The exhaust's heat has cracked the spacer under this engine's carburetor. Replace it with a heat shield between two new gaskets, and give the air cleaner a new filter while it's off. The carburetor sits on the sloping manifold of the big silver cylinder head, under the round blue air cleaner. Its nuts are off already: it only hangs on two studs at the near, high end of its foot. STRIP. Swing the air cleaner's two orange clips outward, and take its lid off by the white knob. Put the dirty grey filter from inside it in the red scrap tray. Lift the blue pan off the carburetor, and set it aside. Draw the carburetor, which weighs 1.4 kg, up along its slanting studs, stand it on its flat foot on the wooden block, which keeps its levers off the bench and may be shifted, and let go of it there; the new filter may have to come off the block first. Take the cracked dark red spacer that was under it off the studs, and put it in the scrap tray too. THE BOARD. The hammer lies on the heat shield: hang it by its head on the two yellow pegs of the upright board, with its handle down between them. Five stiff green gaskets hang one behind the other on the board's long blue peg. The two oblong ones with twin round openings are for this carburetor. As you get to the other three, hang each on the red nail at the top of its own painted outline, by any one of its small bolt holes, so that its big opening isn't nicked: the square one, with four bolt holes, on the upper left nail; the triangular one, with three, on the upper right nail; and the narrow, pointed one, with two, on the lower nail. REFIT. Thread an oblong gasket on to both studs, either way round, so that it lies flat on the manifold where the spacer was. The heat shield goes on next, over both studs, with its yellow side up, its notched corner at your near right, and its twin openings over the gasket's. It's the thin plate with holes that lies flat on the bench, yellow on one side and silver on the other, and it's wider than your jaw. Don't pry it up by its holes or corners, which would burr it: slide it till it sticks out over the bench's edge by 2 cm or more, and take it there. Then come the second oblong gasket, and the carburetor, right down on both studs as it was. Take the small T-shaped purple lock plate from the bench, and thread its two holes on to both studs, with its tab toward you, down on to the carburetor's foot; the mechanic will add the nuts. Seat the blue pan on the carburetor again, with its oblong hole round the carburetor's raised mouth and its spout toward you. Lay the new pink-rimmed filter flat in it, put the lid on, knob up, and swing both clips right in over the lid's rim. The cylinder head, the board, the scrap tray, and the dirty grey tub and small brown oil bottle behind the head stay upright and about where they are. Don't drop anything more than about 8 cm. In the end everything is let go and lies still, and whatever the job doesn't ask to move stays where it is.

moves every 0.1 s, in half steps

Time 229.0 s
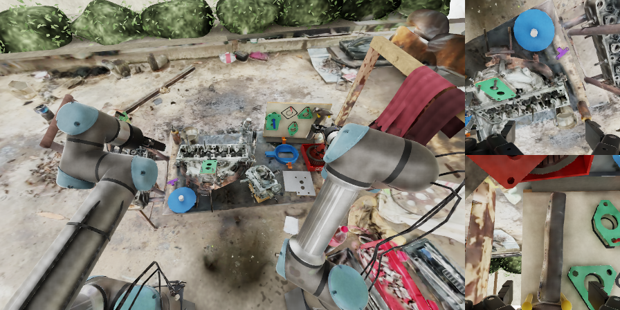C550 R617679451506534594400496508088 L426638376519585550406501535082

R501494490
R501494490
R503494492
R503496494
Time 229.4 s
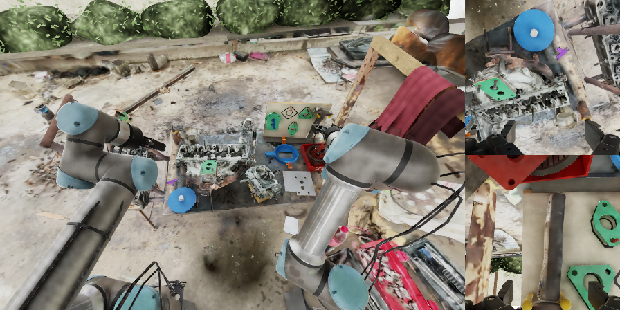C550 R617679450506534594400496508088 L426638376519585550406501535082

R502496496
R502496498
R502496498
hold
hold
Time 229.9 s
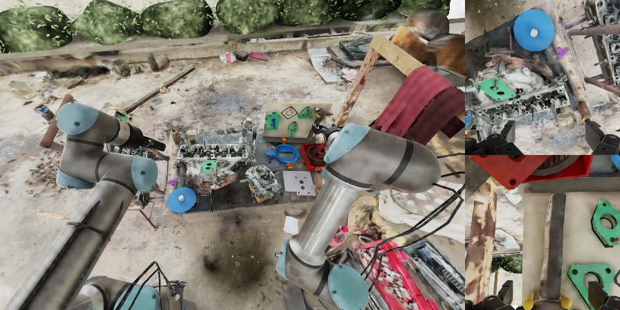C550 R618679449506534594400496508088 L426638376519585550406501535082

R500502500
R498508504494500501500
R493520507490502503500
R487534509481502506500
R481544512473502507500
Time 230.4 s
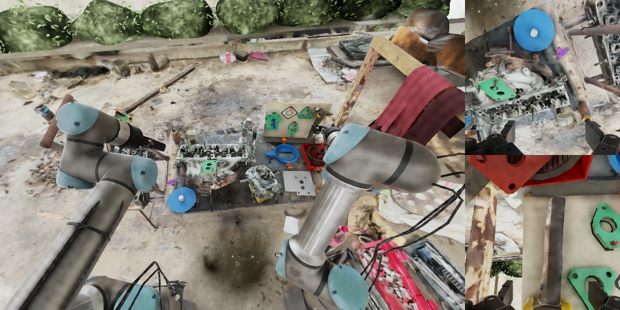C550 R617681450506537593400496508088 L426638376519585550406501535082

R473556511465502511500
R465568509457502512500
R457578504450502513500
R448586495445500513500
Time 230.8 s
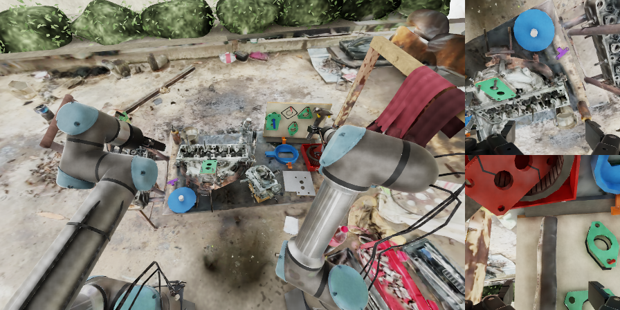C550 R614687451505550587401493510088 L426638376519585550406501535082

R439590482441500512500
R433592467435498510500
R426592453431496507500
R420588438429496505500
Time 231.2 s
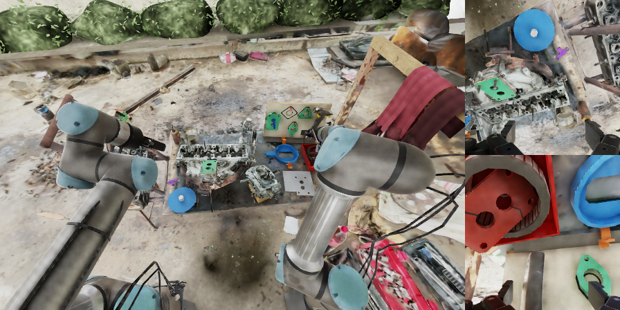C550 R606699447502573569401491512088 L426638376519585550406501535082

R417580422427494503500
R416570410427492503500
R417560398428490501500
R420548388430490499500
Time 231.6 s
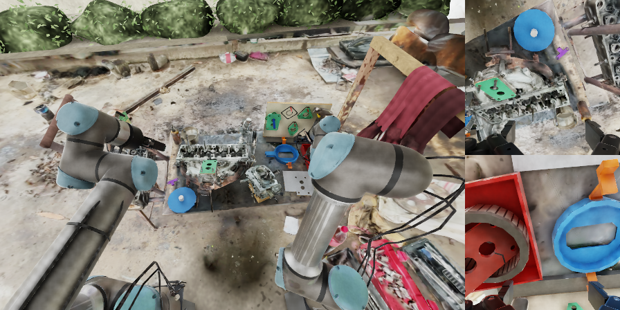C550 R596709437499590544401493512088 L426638376519585550406501535082

R425536384434488498500
R431524383438488496500
R439514388444488495500
R446506394450488495500
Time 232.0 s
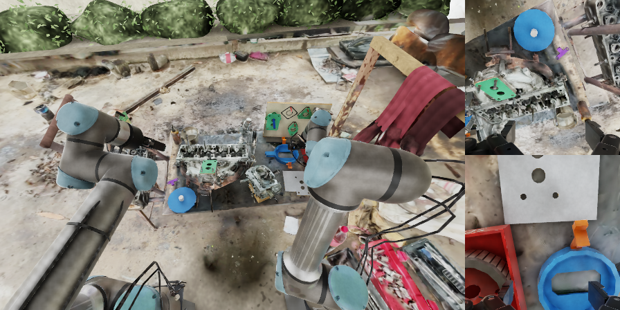C550 R588712423499598519400497509088 L426638376519585550406501535082

R455502407456488496500
R465498424464490497500
R475496445474492498500
R483496464484496498500
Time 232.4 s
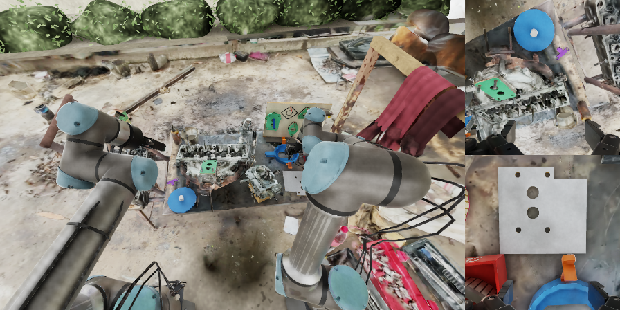C550 R584712414499600503400499505088 L426638376519585550406501535082

R490498479492498499500
R495498489
R496498496
hold
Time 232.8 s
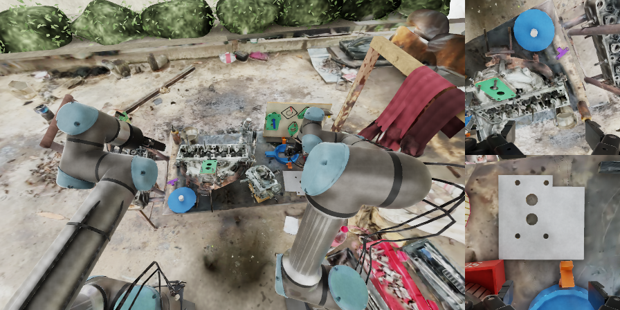C550 R583712412500600501400500504088 L426638376519585550406501535082

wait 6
R500512500
R500524502
R500524502
R500534502
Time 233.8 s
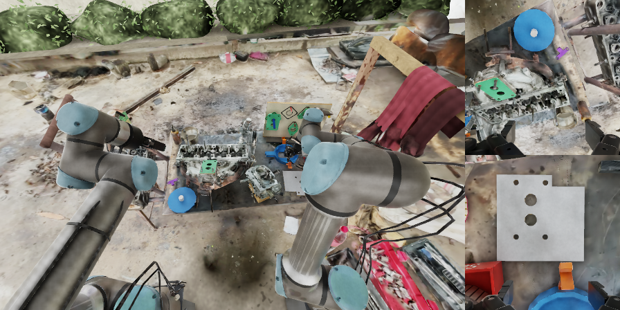C550 R583714412500600501400500504088 L426638376519585550406501535082

R500538500
R500544500
R500540500
R500542500
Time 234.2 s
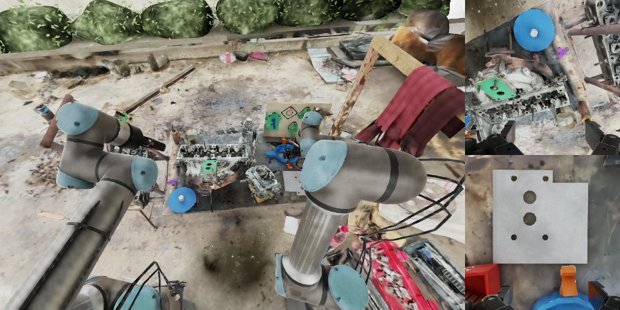C550 R582718412500600501400500504088 L426638376519585550406501535082

R500544500
R500546500
R500542500
R500542500
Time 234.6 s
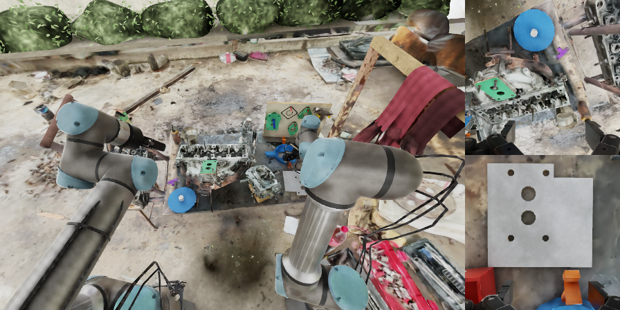C550 R582723412500600501400500504088 L426638376519585550406501535082

R500544500
R500542500
R502542500
R502540500
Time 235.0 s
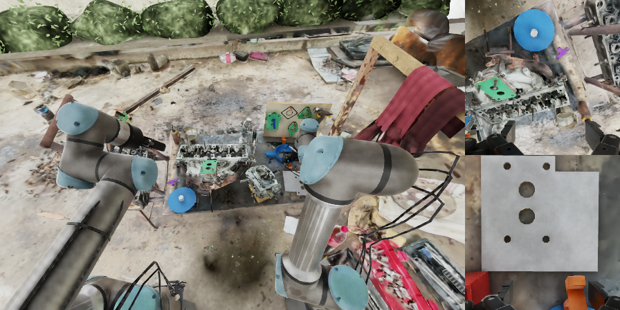C550 R582728412500600501400500504088 L426638376519585550406501535082

R500536500
R500530500
R500522496498498500500
R501516494
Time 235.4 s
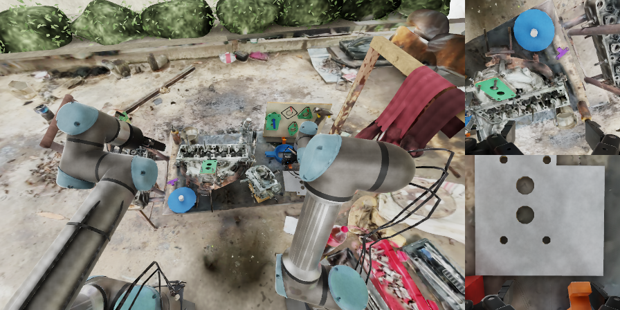C550 R582731412500600501400500504088 L426638376519585550406501535082

R497512488500492500500
R494508481500488500500
R488506475500482500500
R483502470500476500500
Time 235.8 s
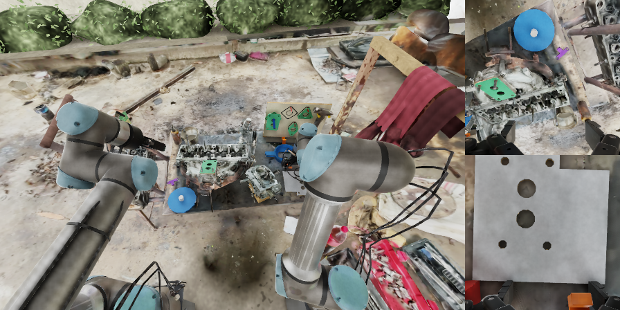C550 R582732410500600500400500500088 L426638376519585550406501535082

R481500468500472500500
R479500464500468500500
R479500464500466500500
R480500462500464500500
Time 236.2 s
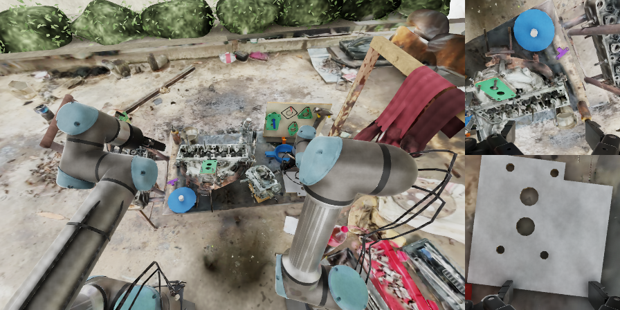C550 R580732406500600500401500487088 L426638376519585550406501535082

R482500462500464500500
R482500460500464500500
R484500460500464500500
R486502458500464500500
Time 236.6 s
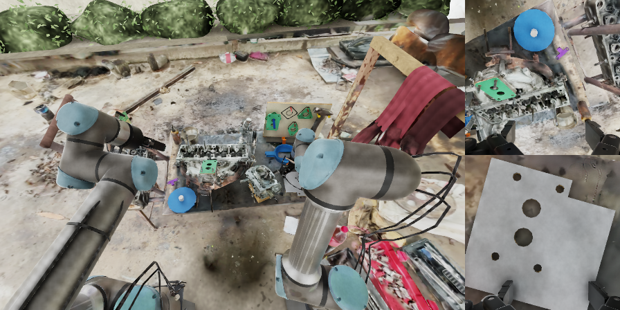C550 R578732402500600500403500474088 L426638376519585550406501535082

R488502461500466500500
R490500461500468500500
R491500467500474500500
R493500469500476500500
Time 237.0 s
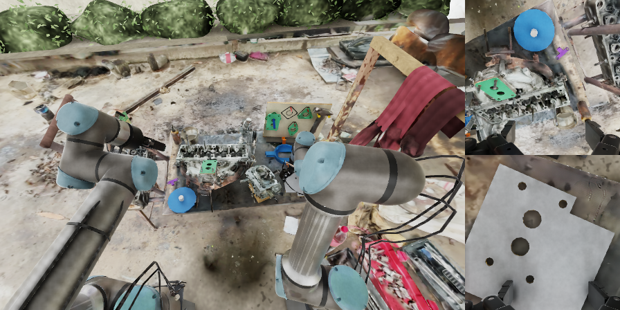C550 R576732396500600500408500460088 L426638376519585550406501535082

R495500471500476500500
R497500474500478500500
R496500480500482500500
R498500482500484500500
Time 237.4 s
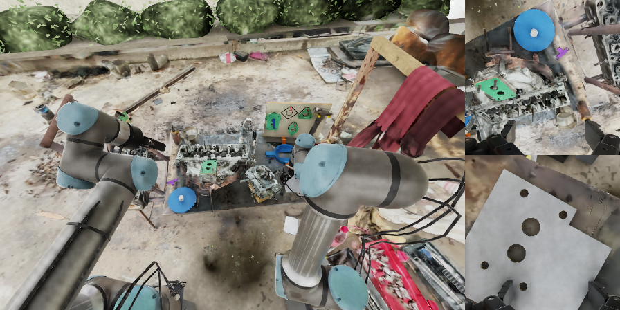C550 R575732393500600500412500452088 L426638376519585550406501535082

R498500482500484500500
R500500482500486500500
R500500482500486500500
R500500484500488500500
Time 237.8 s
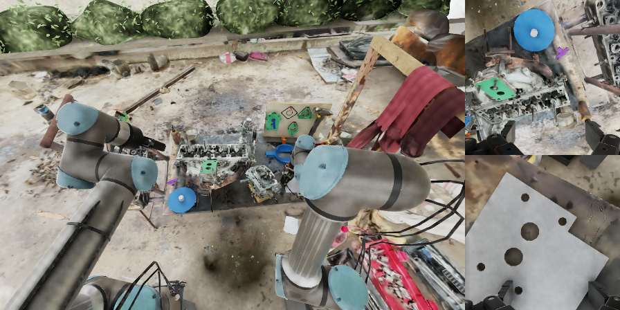C550 R575732391500600500415500447088 L426638376519585550406501535082

R501500486502488500500
R501500488502488500500
R501500488502490500500
R501502490500490500500
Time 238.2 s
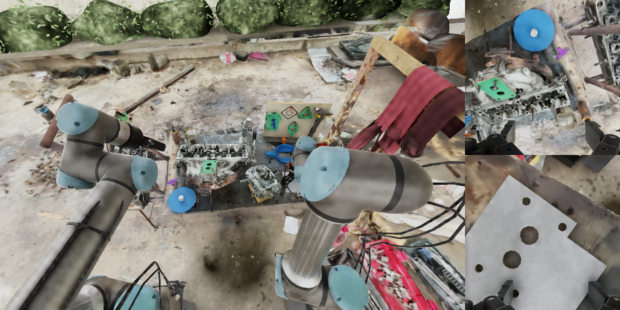C550 R575732389500600500418500443088 L426638376519585550406501535082

R501502490500492500500
R501502490500492500500
R501502490500492500500
R501502490500492500500
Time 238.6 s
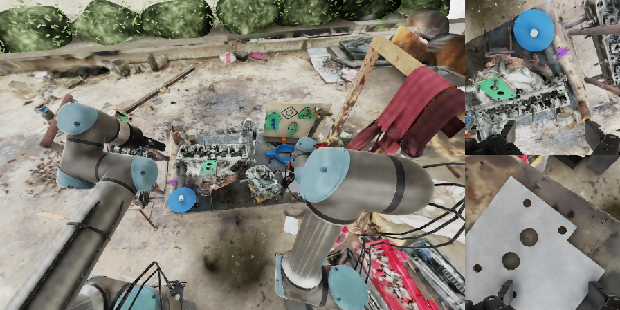C550 R575732389500600501420500440088 L426638376519585550406501535082

R501502492
R503502492
R503502490500494500500
R503502490
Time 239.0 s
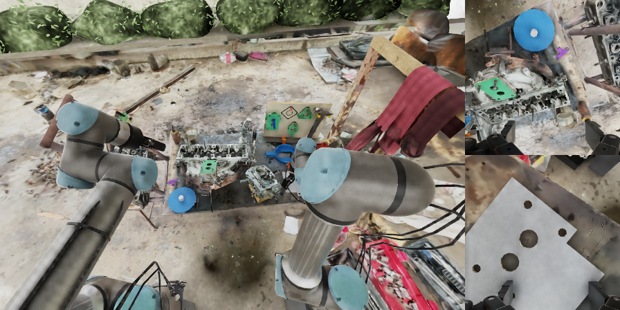C550 R575732388500600501421501438088 L426638376519585550406501535082

R501502490498494500500
R501502490498494500500
R501502490498494500500
R501502490
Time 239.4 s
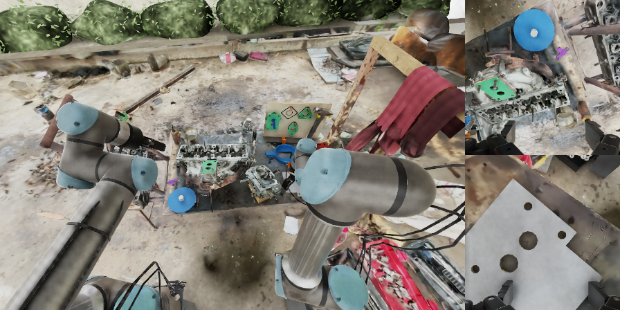C550 R575732387500600501423500436088 L426638376519585550406501535082

R501502492
R501502494
R502502496
hold
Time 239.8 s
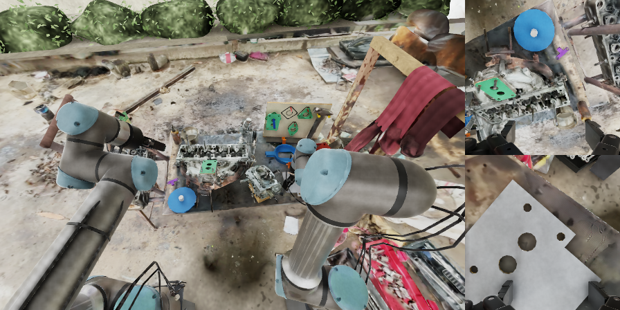C550 R575732386500600500424500435088 L426638376519585550406501535082

hold
R501496508500508500500
R502492518500516500500
R503488530500526500500
R504486541500532500500
R504486545500534500500
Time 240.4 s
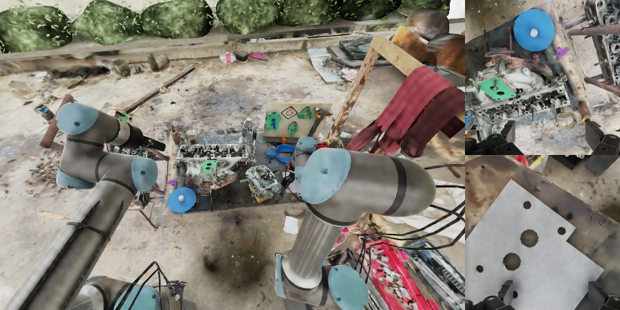C550 R575731389500600500418500442088 L426638376519585550406501535082

R506490547500538500500
R505492549500538500500
R507494549500540500500
R506496539500530500500
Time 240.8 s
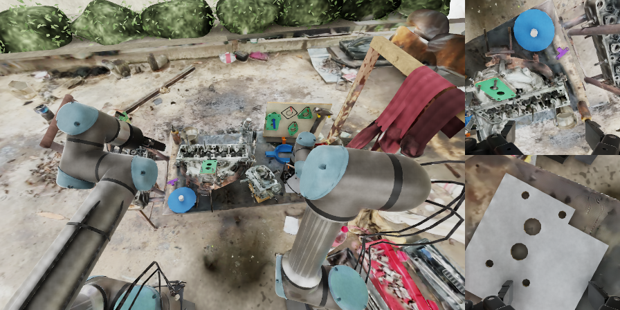C550 R576730394500600500410500456088 L426638376519585550406501535082

R508498539500532500500
R510498539500532500500
R512500541500536500500
R511500535500528500500
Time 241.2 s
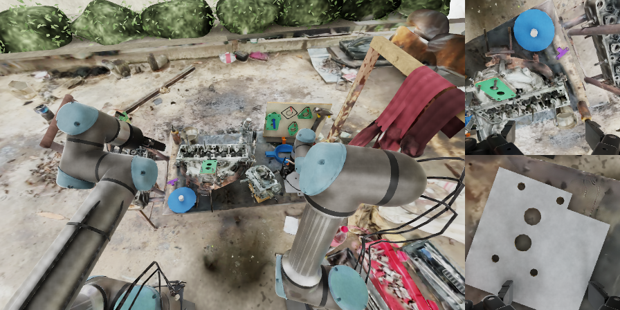C550 R577730399500600500405500468088 L426638376519585550406501535082

R515500536500530500500
R516500538500530500500
R518500542500534500500
R517500536500530500500
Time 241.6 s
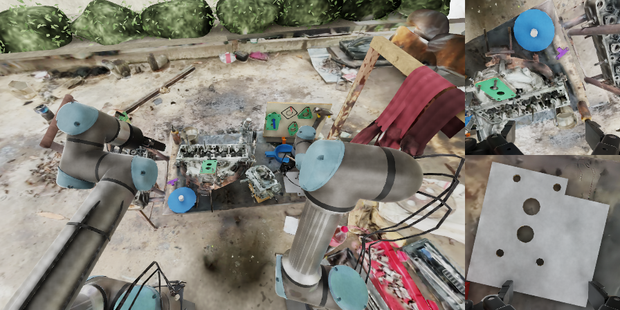C550 R578729403500600500402500480088 L426638376519585550406501535082

R518502538500530500500
R518504538500530500500
R519506536500528500500
R517510532500524500500
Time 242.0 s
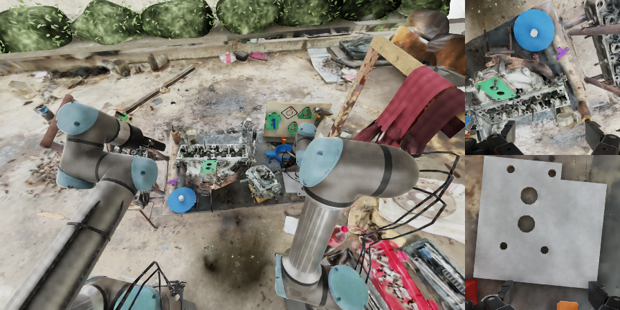C550 R580730407500600500400500493088 L426638376519585550406501535082

R513514527500520500500
R510516519500514500500
R507518513500508500500
R505514507
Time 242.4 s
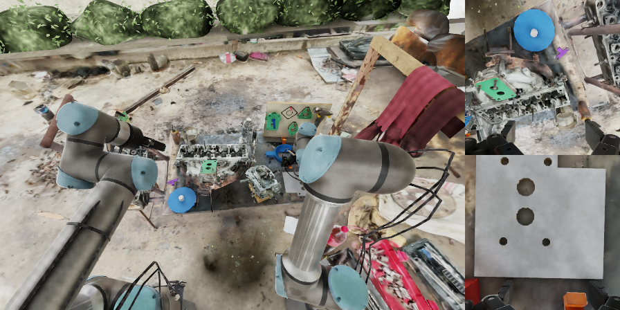C550 R581731410500600500400500499088 L426638376519585550406501535082

R504512504
R504508500
R502506496
R499506490500496500500
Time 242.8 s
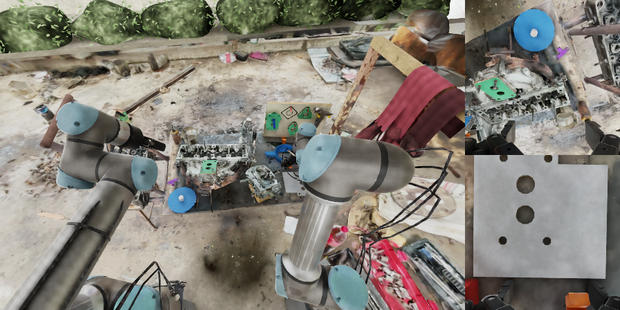C550 R582732410500600500400500499088 L426638376519585550406501535082

R496504483500492500500
R492502477500484500500
R489500473500478500500
R485500470500472500500
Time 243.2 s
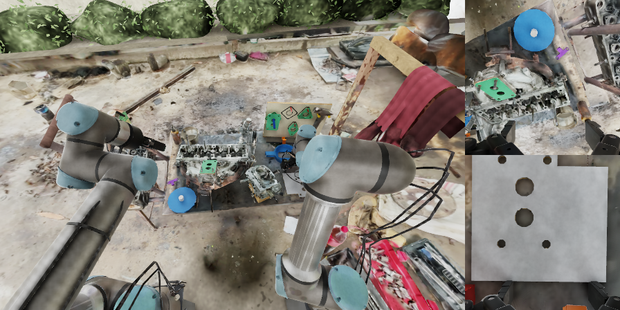C550 R581733407500600500400500494088 L426638376519585550406501535082

R483500468500470500500
R481500466500468500500
R481500464500466500500
R483500464500466500500
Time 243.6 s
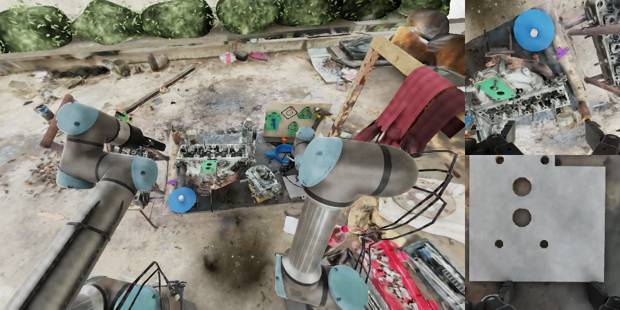C550 R579733403500600500402500481088 L426638376519585550406501535082

R486500462500466500500
R488500463502466500500
R488500463502466500500
R490500463500468500500
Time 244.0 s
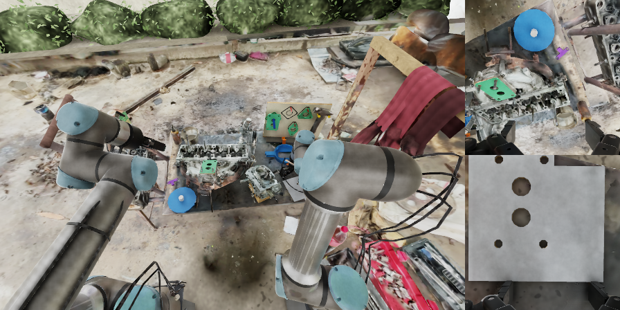C550 R577733399500600500405500467088 L426638376519585550406501535082

R489500465500468500500
R493500471500474500500
R495500473500476500500
R497500474500478500500
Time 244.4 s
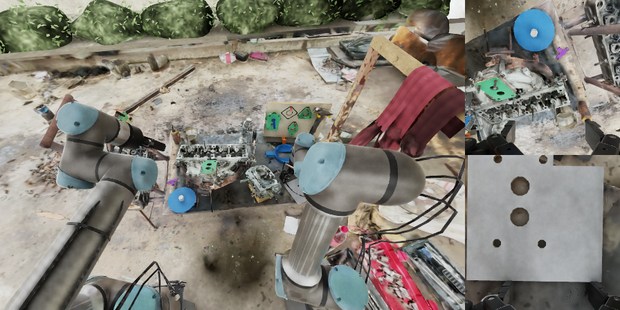C550 R576733395500600500409500458088 L426638376519585550406501535082

R496500476500480500500
R498500480500484500500
R498500482500484500500
R500500484500486500500
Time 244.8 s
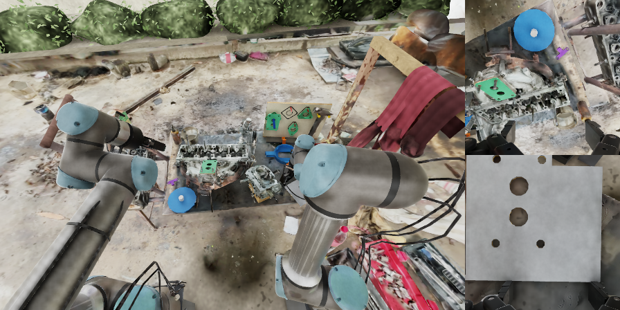C550 R575733393500600500413500451088 L426638376519585550406501535082

R500500484500486500500
R500500484500486500500
R499500486500488500500
R501500486500488500500
